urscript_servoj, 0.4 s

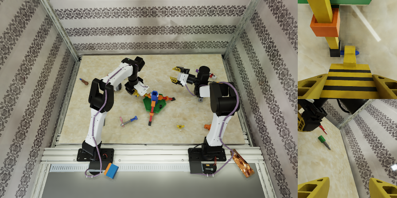R joints 2 114 54 54 -62 -53, 445 -139 172, 43 90 -5, 62 -26 74, 46. L joints -25 131 113 -71 1 104, 398 99 71, 1 -1 -100, -75 66 -1, 50. Camera -173 -11 966, 49 2 -87, 0 -100 -2
servoj([0.0421, 1.9828, 0.9349, 0.9468, -1.0748, -0.9279]) # right
rq_move(129) # right
servoj([-0.4334, 2.2827, 1.9718, -1.2400, 0.0089, 1.8149]) # left
rq_move(119) # left

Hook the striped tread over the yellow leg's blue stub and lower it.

servoj([-0.4342, 2.3242, 2.0388, -1.2779, 0.0112, 1.8112]) # left
rq_move(234) # left
